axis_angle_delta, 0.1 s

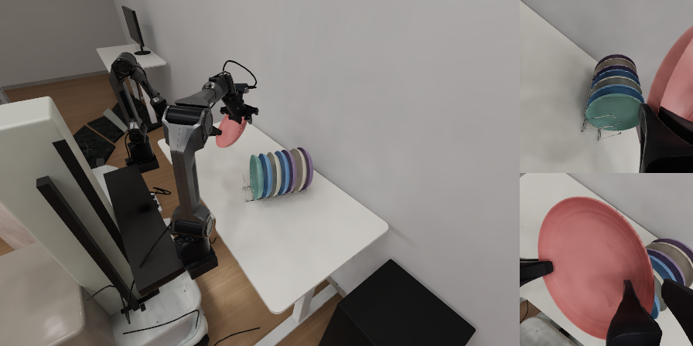R 352 -14 356, 51 27 -82, 61 -79 12, 37. L 300 132 248, 76 -59 -28, -12 -54 83, 5. Camera -91 -764 805, 44 64 -64, 83 -56 0

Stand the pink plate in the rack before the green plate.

right position: 0.0 0.0 0.0; gripper: 0.0
left position: 0.0 0.1 0.0; rotation: -0.23 0.39 0.89 0.1; gripper: 0.0
